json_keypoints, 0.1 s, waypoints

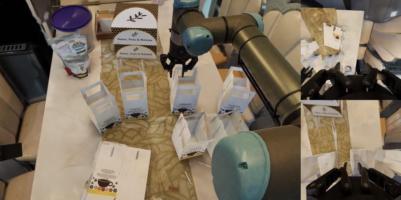R 722 -146 227, 0 0 -100, -16 -99 0, 42. L 376 343 436, 48 -1 -88, 1 100 -1, 88. Camera 130 50 902, 58 -9 -81, -15 -99 0
{"right": {"points": [722.6, -146.4, 346.9, 726.9, -116.1, 226.8, 717.1, -176.9, 226.9]}, "left": {"points": [318.2, 344.3, 541.4, 376.5, 396.6, 435.8, 375.9, 289.0, 437.0]}}

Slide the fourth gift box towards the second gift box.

{"right": {"points": [719.4, -143.8, 330.9, 723.2, -124.6, 210.8, 716.6, -163.7, 210.9]}}
